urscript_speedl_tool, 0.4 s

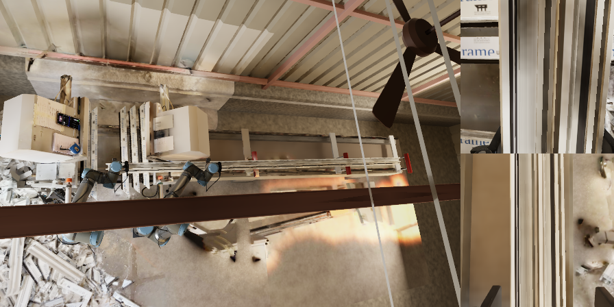R 706 2259 513, 15 97 21, 9 20 -98, 87. L -15 2358 463, -2 99 13, 15 13 -98, 80. Camera 2652, 36 90 26, 93 -38 0

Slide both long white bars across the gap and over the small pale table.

speedl(in_tool([0.000, 0.000, 0.000, 0.00, 0.00, 0.00]), a=5) # right
rq_move(0) # right
speedl(in_tool([-0.059, -0.003, -0.002, 0.00, 0.00, -0.01]), a=5) # left
rq_move(134) # left
